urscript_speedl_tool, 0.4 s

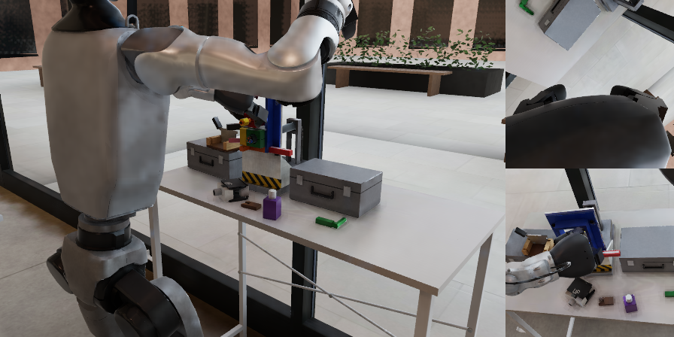R 162 -15 828, 33 80 51, -17 -48 86, 52, tips -27 55 130, -29 117 127, -56 47 56. L -6 189 968, 28 67 69, 86 15 -49, 29, tips 11 59 125, 9 94 130, 44 34 51. Camera 381, 0 30 95, 100 0 0

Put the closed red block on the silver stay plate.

speedl(in_tool([0.000, 0.000, 0.000, 0.00, 0.00, 0.00]), a=5) # right
rq_move(100) # right
set_thumb([0.000, 0.000, 0.000]) # right
set_index([0.000, 0.000, 0.000]) # right
set_middle([0.000, 0.000, 0.000]) # right
speedl(in_tool([0.003, 0.015, 0.017, 0.00, 0.00, 0.00]), a=5) # left
rq_move(255) # left
set_thumb([0.000, 0.000, 0.000]) # left
set_index([0.000, 0.000, 0.000]) # left
set_middle([0.000, 0.000, 0.000]) # left
